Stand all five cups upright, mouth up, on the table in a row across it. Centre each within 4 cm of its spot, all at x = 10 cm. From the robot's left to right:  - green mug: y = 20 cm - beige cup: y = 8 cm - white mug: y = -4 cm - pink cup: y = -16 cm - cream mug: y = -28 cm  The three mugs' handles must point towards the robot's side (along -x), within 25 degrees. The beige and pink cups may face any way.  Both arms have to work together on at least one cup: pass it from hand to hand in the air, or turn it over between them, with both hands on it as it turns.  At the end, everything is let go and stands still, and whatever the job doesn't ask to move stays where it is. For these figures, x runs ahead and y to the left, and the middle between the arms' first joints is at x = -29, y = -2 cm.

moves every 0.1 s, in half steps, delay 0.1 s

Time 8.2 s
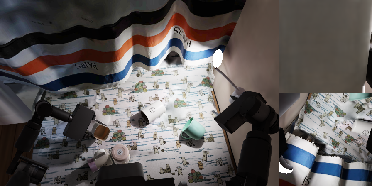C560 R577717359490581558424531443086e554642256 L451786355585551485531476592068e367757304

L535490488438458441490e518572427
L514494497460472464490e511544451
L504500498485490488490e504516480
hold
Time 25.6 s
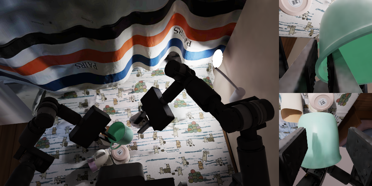C560 R491740345440572465533482407041e559654317 L455754342564576488558462572009e374742317

L285576590486428537492e436530459
L407532528492470515492e474512481
L484508502
hold
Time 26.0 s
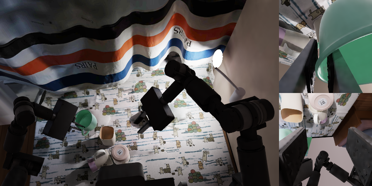C560 R491740345440572465533482407041e559654317 L428764354552585502537475589009e365747311

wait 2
L482544478493500511492e503522488
L449620432479500532492e512560465
L444626422476500534492e512566459
L476558459490500515492e506532479
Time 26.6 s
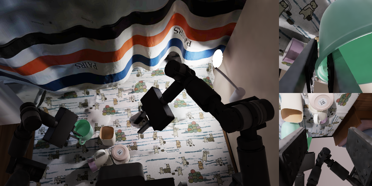C560 R491740345440572465533482407041e559654317 L420782343537592491541492591009e366753308

L497512492
hold
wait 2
L502512500
L506524501
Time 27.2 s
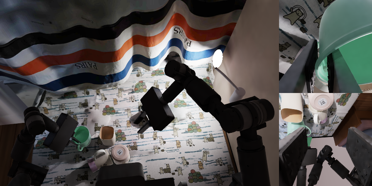C560 R491740345440572465533482407041e559654317 L419784342536593492540493591009e367757305

L506526501500498502492
L506524501
L502518498
L500512498
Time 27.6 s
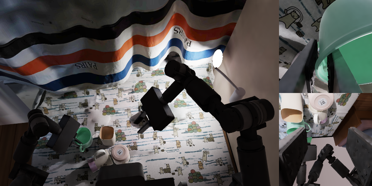C560 R491740345440572465533482407041e559654317 L421789342535593492540493592009e367759304

L500506500500500500532
L500502500500500500532
L500500500500500500516
hold
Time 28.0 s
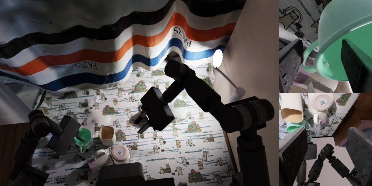C560 R491740345440572465533482407041e559654317 L421790342536593492540493592041e367759303

hold
hold
L496490502
L492478501
L490474503
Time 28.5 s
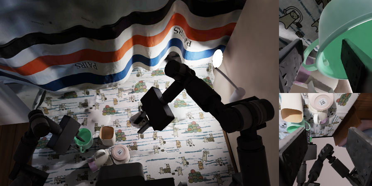C560 R491740345440572465533482407041e559654317 L420788342535593492540493591040e367758304

L490474503
L492474503
L492474503
L490474503
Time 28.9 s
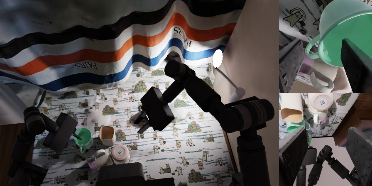C560 R491740345440572465533482407041e559654317 L418782343536593492540493591040e366755306

L492480501
L494482501500500500540
L494482503500500500540
L496490502500500500522
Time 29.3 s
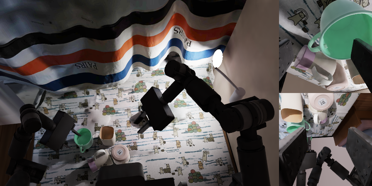C560 R491740345440572465533482407041e559654317 L416778343536593492540493591080e366753308

L498496500500500500506e490492501
Le490494501
hold
hold
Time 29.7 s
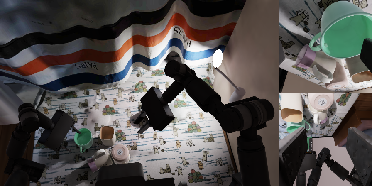C560 R491740345440572465533482407041e559654317 L416777343535593492540493591086e367751309

hold
L535498496498502502500e523498512
L610490483496506504500e575492534
L660480470496510504500e610484544
L630478471498510502500e591484532
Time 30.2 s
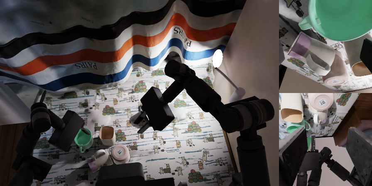C560 R491740345440572465533482407041e559654317 L436776339533594487543497590086e375750312

L554490488e539492512
L508498497
hold
hold
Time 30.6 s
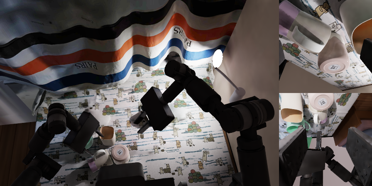C560 R491740345440572465533482407041e559654317 L443774338532594487546497589086e387749316

hold
L547508493498496502500e532502503
L633520474496492502500e590500505
L648516467498492500500e598498502
L570506481e548496499
L513500495
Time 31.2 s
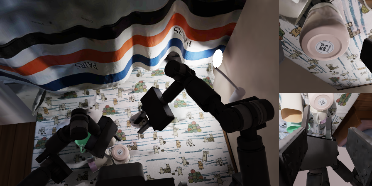C560 R491740345440572465533482407041e559654317 L466777333532594487540499591086e397749316

hold
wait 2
L504510498500500502500
L510520499
L510524497
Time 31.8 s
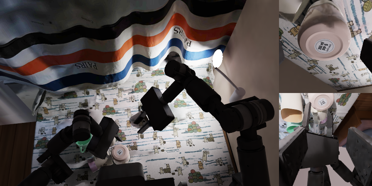C560 R491740345440572465533482407041e559654317 L466779333531594487540499592086e398749316

L509526495e481498504
L509526495e479496504
L506526499
L508526497
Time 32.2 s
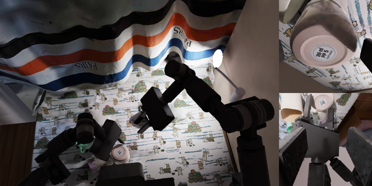C560 R491740345440572465533482407041e559654317 L469785332532594487540499592086e396751315

L508526497
L508526497
L508524497
L504516496
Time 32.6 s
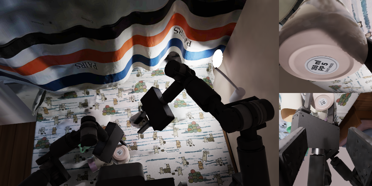C560 R491740345440572465533482407041e559654317 L470790331532594487540499592086e396753314

L502510498
L502504500500502500460
L502502500500502500460
L500500500500500500460
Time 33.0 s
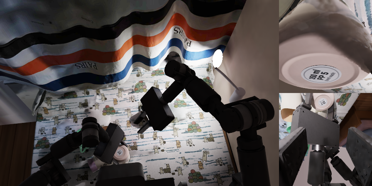C560 R491740345440572465533482407041e559654317 L471791331531594486541499591084e396753313

L500500500500500500460
L500500500500500500460
L500488500
L500476500
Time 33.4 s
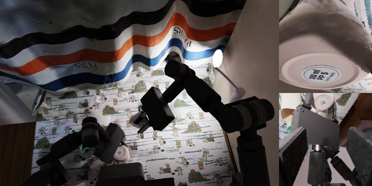C560 R491740345440572465533482407041e559654317 L470791331531594486541500591084e397753314

L500472500
L502472500
L502472500
L500472500
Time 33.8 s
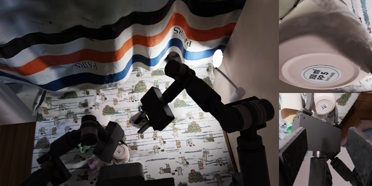C560 R491740345440572465533482407041e559654317 L471785331531594486541500591084e398750315

L500472500
L500472500
L500482500
L502494500e493488507
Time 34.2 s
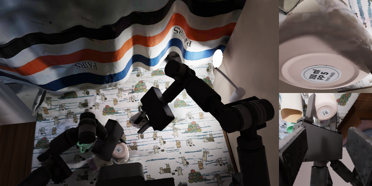C560 R491740345440572465533482407041e559654317 L470780331531594486541500591084e399747317

Le493490505
hold
hold
hold
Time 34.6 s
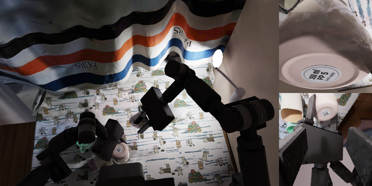C560 R491740345440572465533482407041e559654317 L471779331531594486541500591084e398747317

L505498494496500496490e500504498
L518494482488504485490e497518490
L534488465477508469490e494534479
L545474456469508452490e489550467
L549456457464504440490e489562455
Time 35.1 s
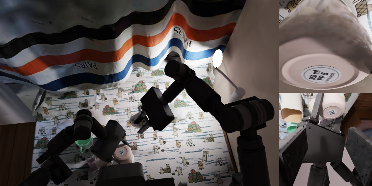C560 R491740345440572465533482407041e559654317 L477775324550581470546504589084e397753312

L544438468463500430490e490568445
L531422489468492422490e491570433
L510414515472482419490e492570425
L484414539476474419490e492564419
